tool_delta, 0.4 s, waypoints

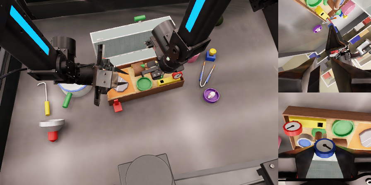R 76 590 407, -14 93 35, -93 0 -38, 38. L -46 521 337, 87 44 20, 10 -58 81, 24. Camera 713, 0 88 48, 100 0 0

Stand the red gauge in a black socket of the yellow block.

R509491517502508511462 L500500500500500500501
